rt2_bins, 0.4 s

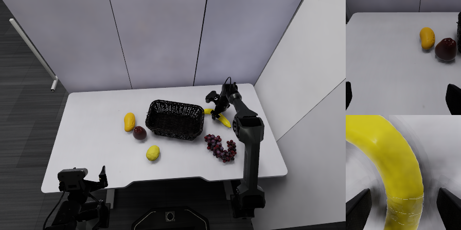R 476 -295 23, 3 6 -100, 70 -72 -3, 70. L 123 297 226, 86 5 -51, 2 -100 -5, 100. Camera -103 0 925, 55 -4 -84, -6 -100 0

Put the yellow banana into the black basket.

0 127 129 126 128 128 128 76 128 128 128 128 128 128 0
